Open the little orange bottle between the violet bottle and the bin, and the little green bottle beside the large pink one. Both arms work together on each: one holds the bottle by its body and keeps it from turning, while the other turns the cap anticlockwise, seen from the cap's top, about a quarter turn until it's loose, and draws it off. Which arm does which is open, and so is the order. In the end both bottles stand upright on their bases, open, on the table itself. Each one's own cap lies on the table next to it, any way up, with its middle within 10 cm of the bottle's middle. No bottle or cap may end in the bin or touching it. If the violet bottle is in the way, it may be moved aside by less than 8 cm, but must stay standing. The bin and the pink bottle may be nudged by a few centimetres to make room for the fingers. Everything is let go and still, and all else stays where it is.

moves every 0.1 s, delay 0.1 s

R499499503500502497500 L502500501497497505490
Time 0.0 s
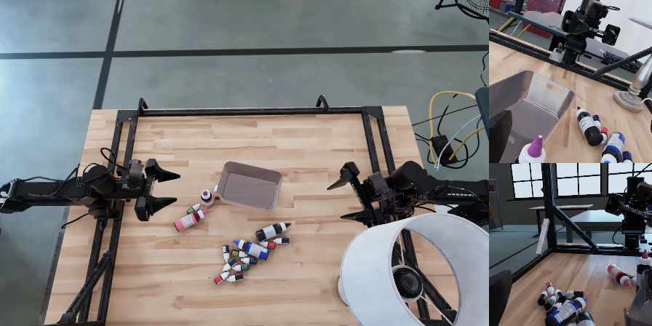C565 R557709315405490469469504595080 L450712327600503503504466406080

R499498507501503494500 L505500502493493510490
R498497513502506489500 L509501503486486519494
R497496517502508485500 L512503504481481526500
R497494521503510480500 L514504505478477531500
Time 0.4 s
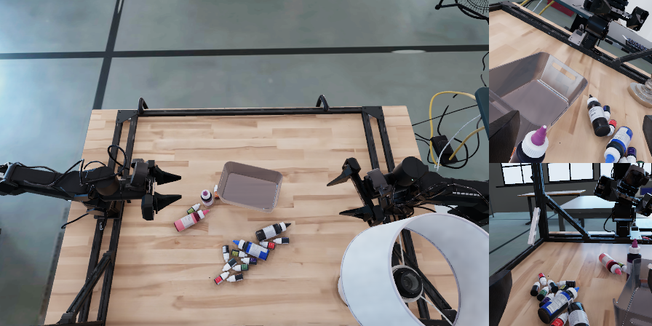C565 R556708318403501474474506596080 L453712328596523515524457413071

R497493527504512477500 L515507505476475534500
R496493529504513474500 L515508504475474535500
R496493530503512472500 L515510504474474536500
R497492530503511472500 L514511503474475536500
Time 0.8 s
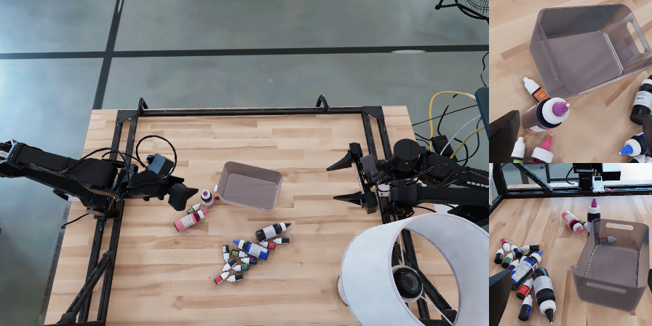C565 R555704329406534492493506600080 L458716330564571528572456447071

R497493528502510473500 L514512502474475535500
R498495523502507478500 L513513502477477532500
R499495520501506482500 L511513501479479530500
R499496513500504487500 L508510500485485522500
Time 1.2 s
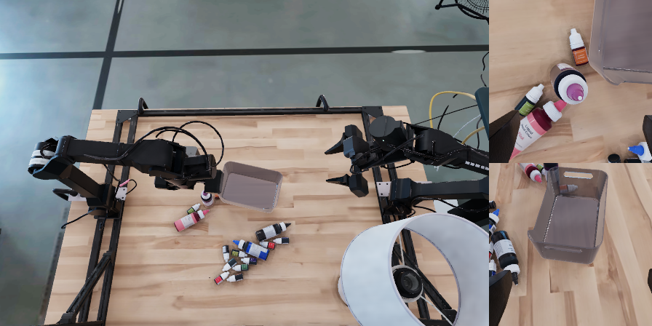C565 R553702339424564504507503600080 L464720331516598512598485488071

R499498509500502490500 L505507500489490514500
R500500504500501495500 L503504500495496507500
L501501499498499502500
hold
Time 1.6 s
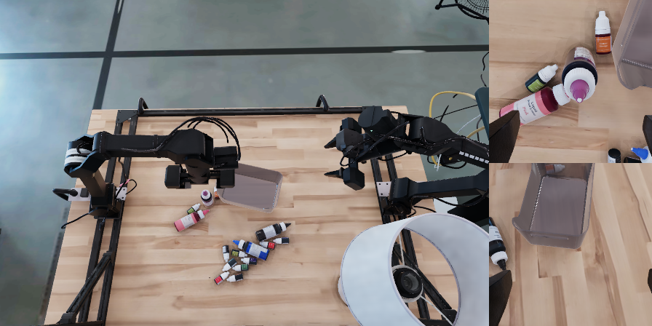C565 R553701342431573506510501600080 L466723331498600499600502501071

hold
hold
hold
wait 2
L491503500500504498460
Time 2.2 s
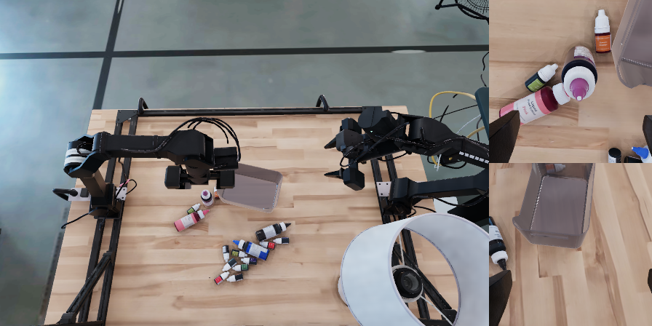C565 R553701342432573506510501600080 L466723331498600499600502501071

L482504500500509496460
L471514500501520491472
L465522499501529486492
L473537496502537483500
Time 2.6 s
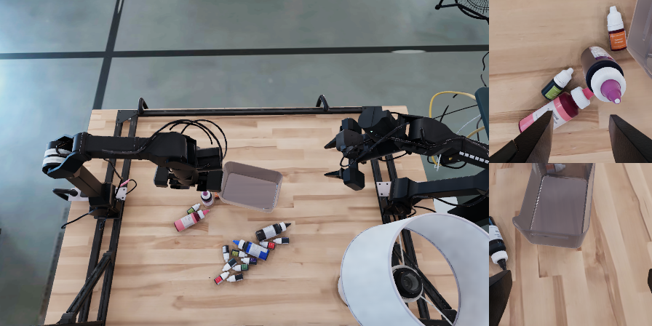C565 R553701342432573506510501600080 L457726331507600500598493483031

L484547494502540481500
L498549493501536483500
L506546494501530486500
L509533495501517491500
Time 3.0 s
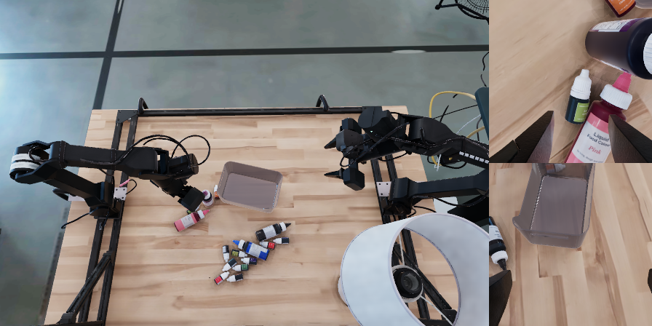C565 R553701342432573506510501600080 L452744329528596491573473438031

L508523497501507496500
L505510499
L501504499
hold
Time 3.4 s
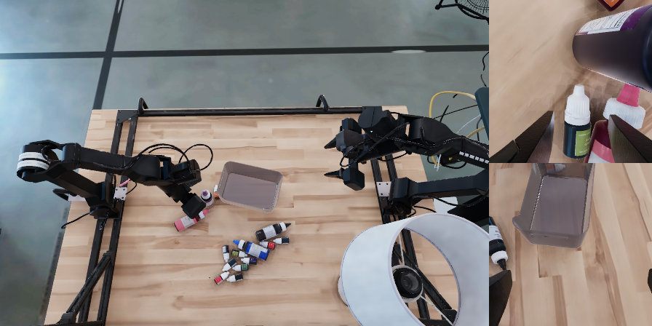C565 R553701342432573506510501600080 L454752328533594488565469431031

hold
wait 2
L501505500498500502494
L502511499496501504494
L504512499498501502500
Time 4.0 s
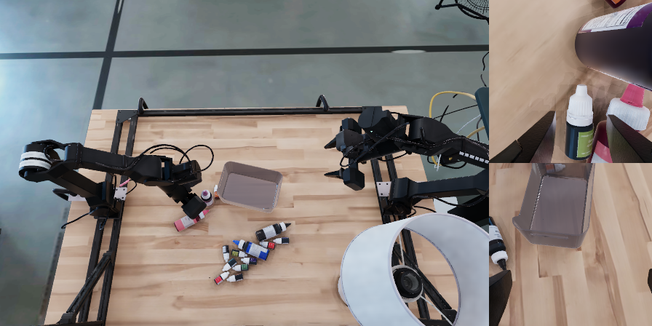C565 R553701342432573506510501600080 L454753328531594487565469431027

L504511498
L504509498
L503509499
L502506500
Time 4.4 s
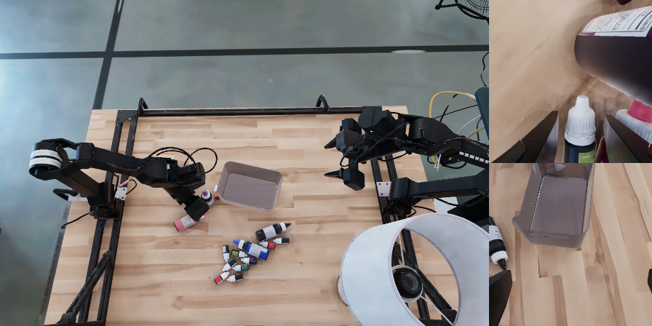C565 R553701342432573506510501600080 L456758327530594485565469431025

L500502500
hold
hold
R500500500500500500460 L499501500500499500475
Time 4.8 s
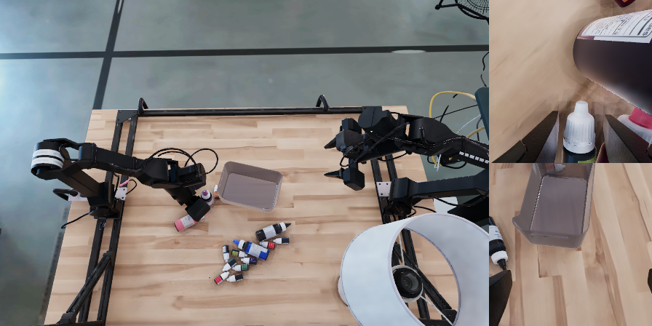C565 R553701342432573506510501600080 L456758327530594486565469431025

R499500500500500500460 L499501500499499501475
R497502504500499501465 L497491502500500500484
R496503508500499502484 L494481503500501500484
R493507515500497504494 L494466507498501494484
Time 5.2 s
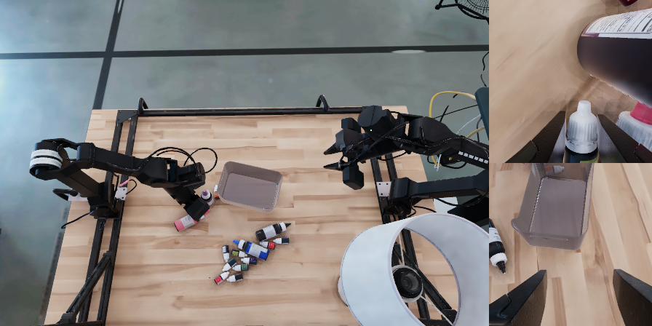C565 R552702343431572506510501599036 L455756328530594486566469431017

R490510519500495506500 L495456511496501487490
R486513525500493510500 L505447519495503478490
R483514529500491512500 L514442526495504472490
R481516532499490514500 L525442531496506467490
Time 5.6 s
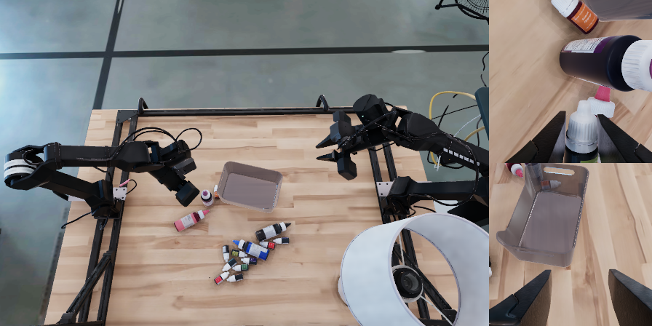C565 R548706352423564500503503600033 L455739333548585480556452432017

R480516532499489515500 L531446532497507465490
R480516530500489515500 L539451532500509463490
R480515529500490513500 L544456532503511462490
R482513523500493510500 L549463531508512461490
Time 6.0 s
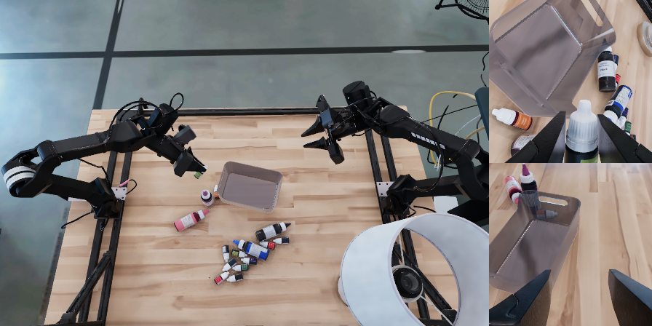C565 R539712365413547488488503599033 L469719347581552471519431430017

R484511518500495508500 L552467531511513461490
R488508511500497505500 L556475528514513464490
R491506506500498503500 L558481526516512466490
R495503502 L561490522519511469490
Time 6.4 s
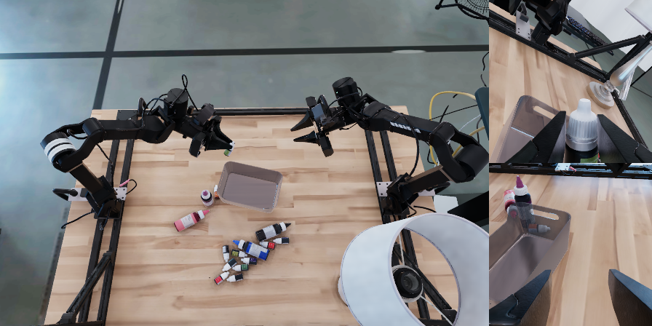C565 R533717371409538482482502598033 L491708360591511461473446421017

R498501500 L563496520520511471490
L560502516520509475490
L557507513518507480490
L542506508513505487490
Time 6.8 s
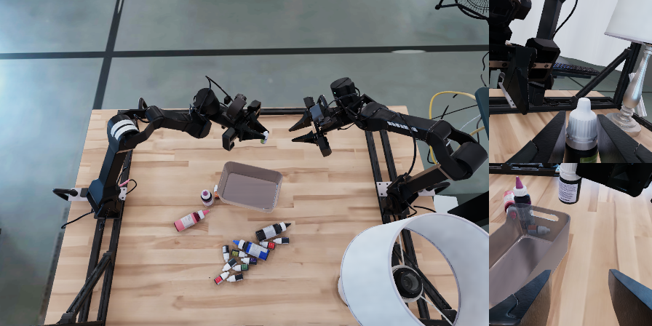C565 R533717372409538482481502598033 L516708368585490448447482417017

L529506505508503492490
L513503502503501496490
L504502501
hold
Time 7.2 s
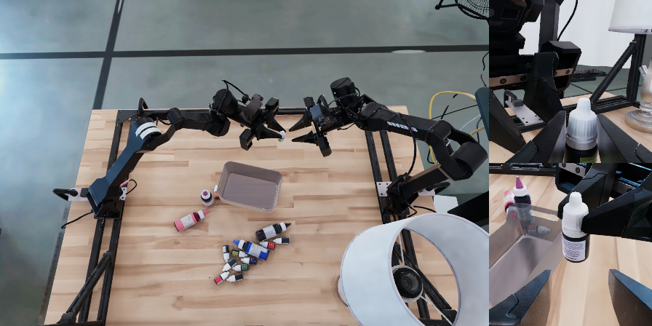C565 R533717371409538482481502598033 L526710369582487444443496418017

hold
hold
R493499498501499502500
R485498496502498505500
R483499496502499504500
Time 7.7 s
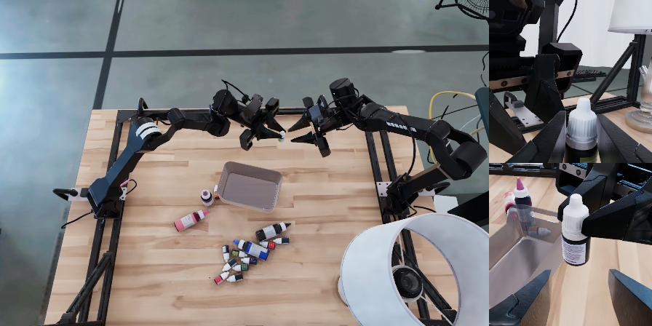C565 R531717371409536481480501598033 L526710369582487444443496418017

R485501497
R487502498
R488503498
R493501499
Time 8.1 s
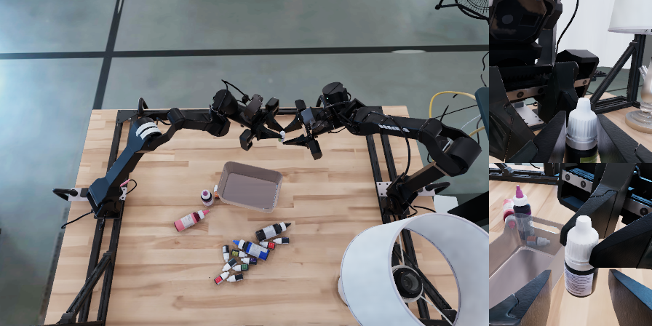C565 R525718369408534481479499598033 L526710369582487444443496418017

hold
hold
hold
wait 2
R500499500501499501468
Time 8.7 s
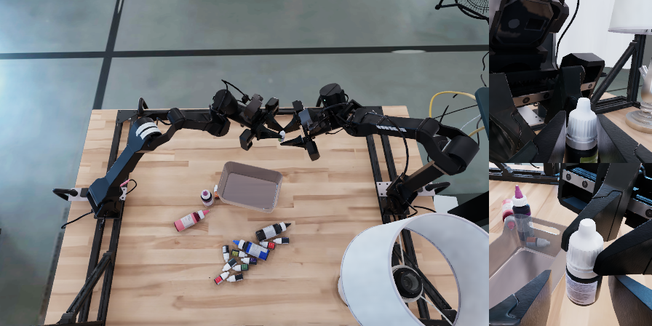C565 R524718369408534481479499598032 L526710369582487444443497418017

R500500500501499501468
R500501501500500500481
R501501500500500500482
R501500500500500500482
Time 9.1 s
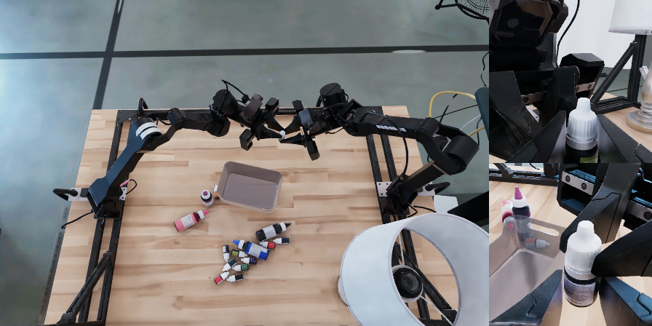C565 R524718369408534481479498598020 L526710369582487444443497418017

L500500500500494500490
L500499500501487500490
L500500501500475500490
L500500502500467501490
L500501503500462501490
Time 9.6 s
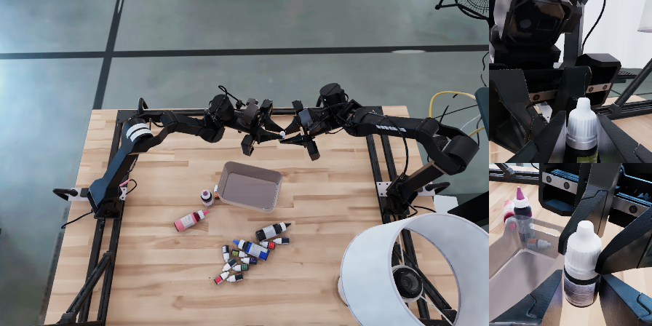C565 R524718369408534480478498598019 L526710369593488465464497407017

L500501503500460501490
L499500503499459500490
L499500503499459500490
L499500502500460500490
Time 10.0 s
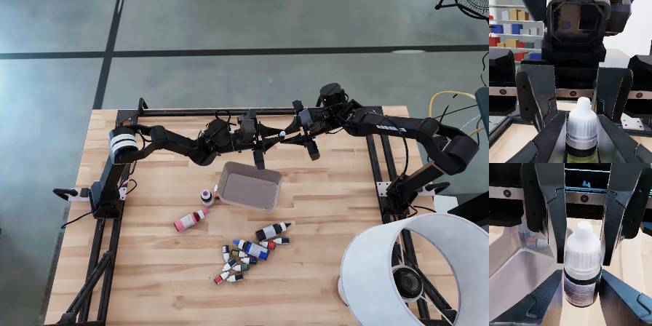C565 R524718369408534480479499598019 L526710370598490519519498402017

L498500502500460501490
L498500502500461501490
L498500502500463500490
L498500501500472500490
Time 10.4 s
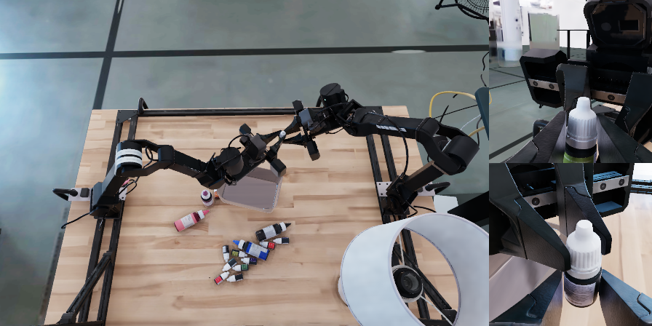C565 R524718369408534480479499598019 L526710370574490567567502426017

L499500500499481500490
L499495501499491500490
L499489501500497500490
L500487500
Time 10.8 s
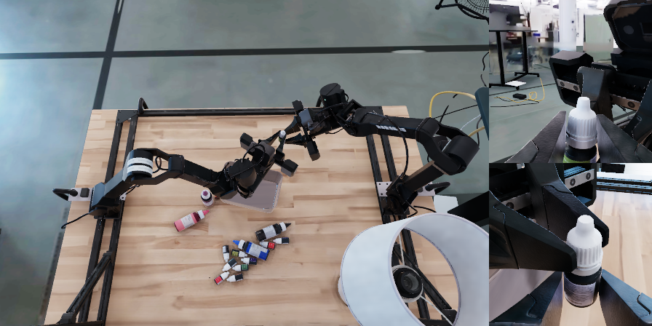C565 R524718369408534480478499598019 L526709371557490582582502443017

L500485501
L500491500
L499496500
hold
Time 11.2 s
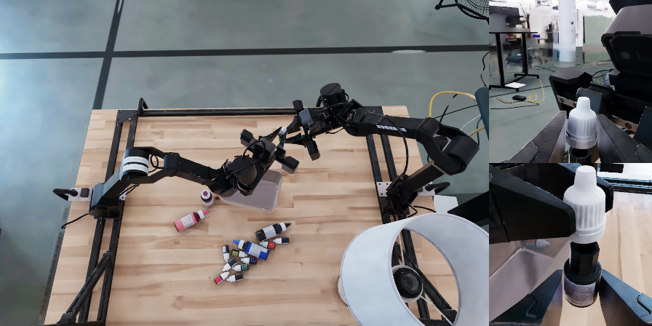C565 R524718369408534481479499598019 L526705371557490582582502443017

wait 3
R502507500500501500490 L497510498497503502490
R505514500 L494519497494506504490
R509525501499503499490 L495537501482512509490
R512534501499505499490 L497550506471516514490
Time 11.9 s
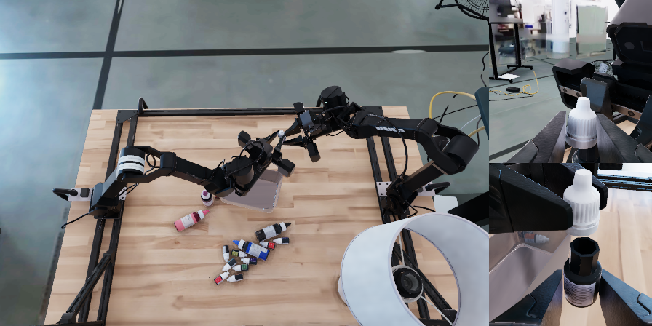C565 R525722369408534482480498598019 L524710370562498579579501438017

R514543501499507499490 L497556508460513516490
R515546501499508500490 L497557507454508518490
R514550501499508499490 L498547505452499518490
R513549501499508499490 L497543506452493518490
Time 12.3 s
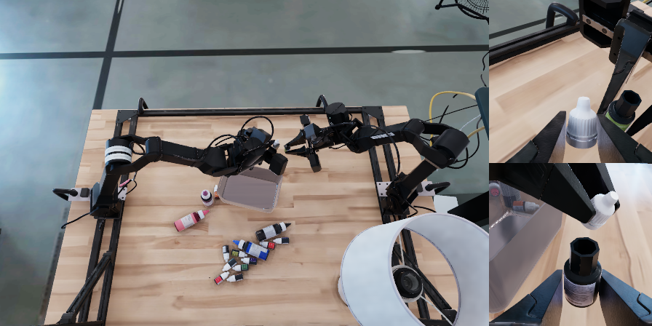C565 R531739369407535490489500599019 L522731373565551556572479434017

R509542501499506499490 L497544505456487518490
R506535501499504499490 L498543504458484517490
R503524500 L499536502468485514490
R502516500500502500490 L499529500477487511490
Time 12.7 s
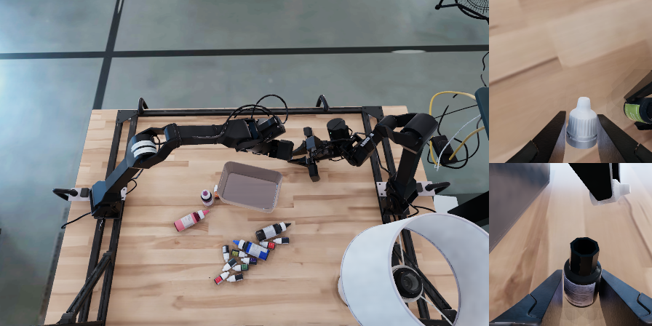C565 R534755369407536496496501600019 L521748374541588523589467467017

R500511500 L499521501489493506490
R500509500 L500513500495497502490
R500508500 L500511500
R500507500 L501510500
